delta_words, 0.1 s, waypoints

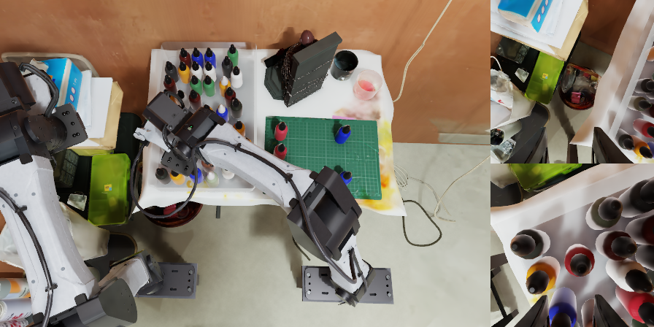R -155 779 272, -34 93 14, 38 0 93, 31. L -340 619 269, -19 88 44, 92 0 39, 31. Camera 897, 0 95 31, 100 0 0

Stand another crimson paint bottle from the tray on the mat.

R left 8 up 2 away 10 cw 1 tipleft 1 close 1 L left 1 tipaway 0 close 1
